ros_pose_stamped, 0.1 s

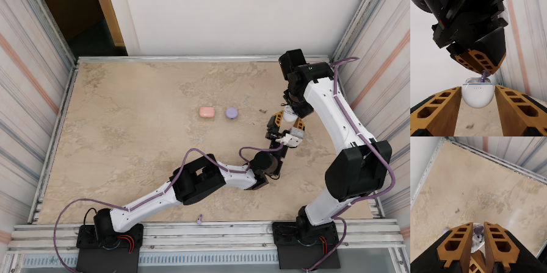R 347 -297 213, 30 -34 -89, -87 -47 -11, 15. L 330 -265 181, 85 -36 38, -30 -93 -22, 49. Camera -177 17 950, 49 -1 -87, -2 -100 1
right_pose: {position: {x: 0.3468, y: -0.2969, z: 0.2130}, orientation: {x: 0.829, y: -0.508, z: 0.225, w: 0.069}}
right_gripper: {position: 0.0148}
left_pose: {position: {x: 0.3296, y: -0.2654, z: 0.1805}, orientation: {x: 0.530, y: -0.175, z: 0.827, w: 0.067}}
left_gripper: {position: 0.0491}

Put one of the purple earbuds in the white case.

right_pose: {position: {x: 0.3448, y: -0.2945, z: 0.2120}, orientation: {x: 0.827, y: -0.511, z: 0.223, w: 0.073}}
right_gripper: {position: 0.0115}
left_pose: {position: {x: 0.3296, y: -0.2654, z: 0.1807}, orientation: {x: 0.530, y: -0.175, z: 0.827, w: 0.067}}
left_gripper: {position: 0.0063}
